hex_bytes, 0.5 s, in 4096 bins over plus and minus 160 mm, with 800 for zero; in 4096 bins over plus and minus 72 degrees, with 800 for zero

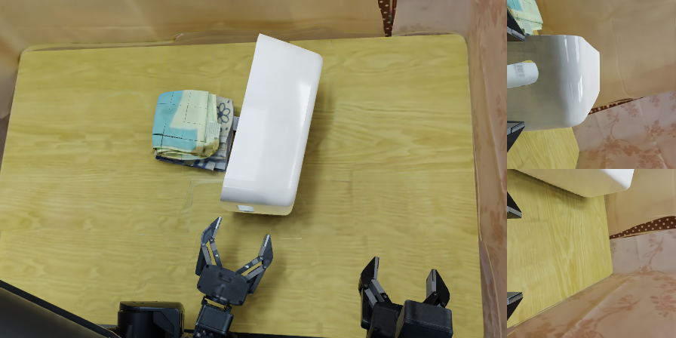R 114 673 5, 18 58 80, 97 1 -23, 72. L -128 743 78, 32 7 94, 91 24 -33, 79. Camera 871, -14 96 23, 99 15 0

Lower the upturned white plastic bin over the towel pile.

8008008008008008005347749D08548CB6E873E410
